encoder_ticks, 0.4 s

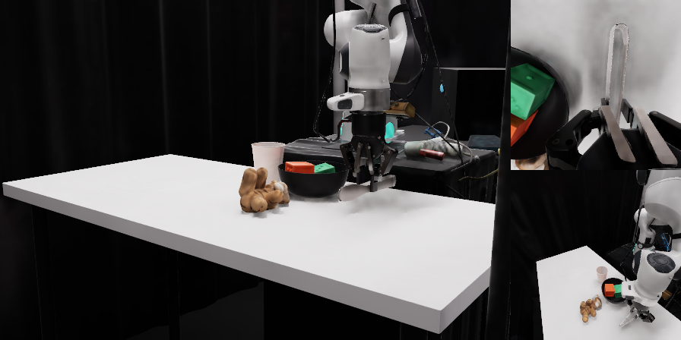R joints 23 30 8 -127 -12 155 41, 451 292 47, -1 0 -100, 0 100 0, 27. Camera 1541 943 325, -73 -66 -19, -67 74 -1
2310,2391,2139,607,1911,3816,2516,27

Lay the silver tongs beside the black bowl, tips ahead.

2335,2418,2119,612,1892,3844,2539,0
